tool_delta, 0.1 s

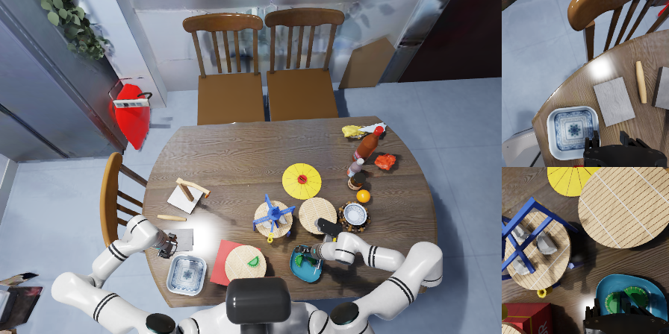R 187 1217 177, -25 96 12, 91 27 -32, 42. L -316 1132 183, 0 100 0, 28 0 96, 42. Camera 1302, -2 91 41, 100 2 0

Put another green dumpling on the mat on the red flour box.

R504520502501508485499 L500500500500500500501
